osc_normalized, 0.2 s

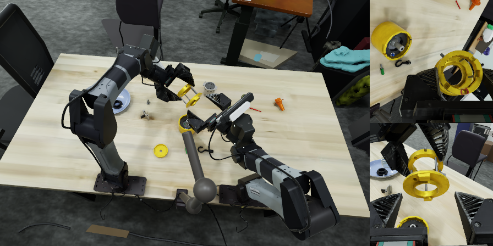R 290 -38 205, 69 72 -5, 72 -69 12, 92. L 342 25 219, 8 -76 -64, 34 -58 74, 72. Camera -170 -8 846, 50 3 -87, 9 -100 2

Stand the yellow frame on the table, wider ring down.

[-0.030, -0.014, 0.027, 0.002, -0.003, 0.013, -1.00, -0.003, -0.001, 0.011, -0.003, -0.004, -0.012, 0.34]
